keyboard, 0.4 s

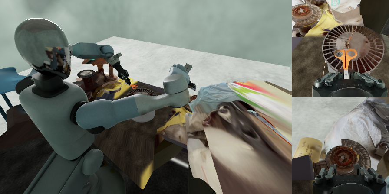R 344 654 1017, 52 71 48, 68 0 -74, 42. L -123 666 1102, 55 77 -33, -51 0 -86, 12. Camera 841, 0 58 81, 100 0 0

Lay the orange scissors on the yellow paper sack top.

L> a16 w54 q16 x12
